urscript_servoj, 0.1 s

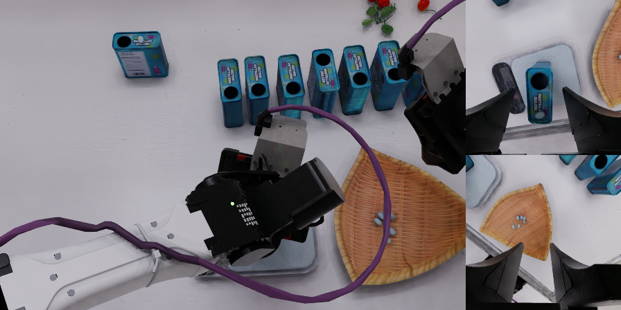R joints 9 86 81 -64 -17 -34, 300 -220 196, 30 35 -89, 74 -67 -2, 43. L joints -62 97 73 -41 -30 -42, 237 10 121, 62 -8 -78, -20 -98 -6, 80. Camera 1 13 855, 39 5 -92, 4 -100 -4
servoj([0.1627, 1.4924, 1.4203, -1.1186, -0.2980, -0.5949]) # right
rq_move(130) # right
servoj([-1.0776, 1.6900, 1.2708, -0.7146, -0.5222, -0.7302]) # left
rq_move(23) # left

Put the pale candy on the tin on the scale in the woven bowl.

servoj([-1.0952, 1.6505, 1.3680, -0.8340, -0.5295, -0.7505]) # left
rq_move(22) # left
